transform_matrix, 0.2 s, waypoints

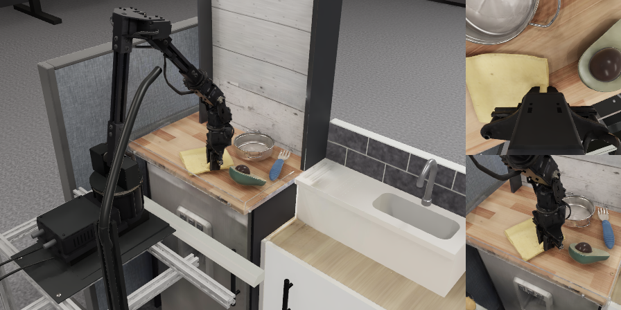R 256 -2 20, -5 1 -100, -48 -87 2, 9. Camera -454 -722 657, 63 58 -52, 68 -73 0
matrix: 0.873 -0.484 -0.054 0.256 -0.485 -0.875 0.005 -0.002 -0.050 0.022 -0.999 0.020; gripper: 0.009

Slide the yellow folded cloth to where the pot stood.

matrix: 0.852 -0.522 -0.023 0.257 -0.522 -0.853 0.010 -0.012 -0.025 0.004 -1.000 0.026; gripper: 0.000
